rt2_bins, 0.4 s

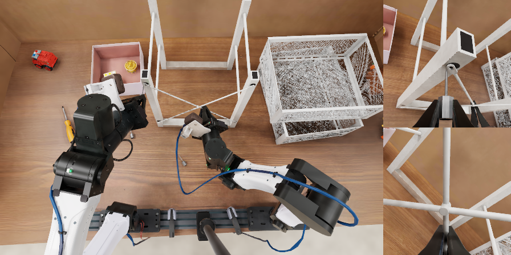R 335 -5 179, 99 14 -8, 16 -68 71, 4. L 292 169 341, 81 -30 -51, -1 -87 49, 12. Camera 19 47 893, 33 -1 -94, -2 -100 0

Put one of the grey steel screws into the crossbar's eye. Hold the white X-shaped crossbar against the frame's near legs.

0 128 128 128 129 128 128 255 128 127 128 127 128 129 255
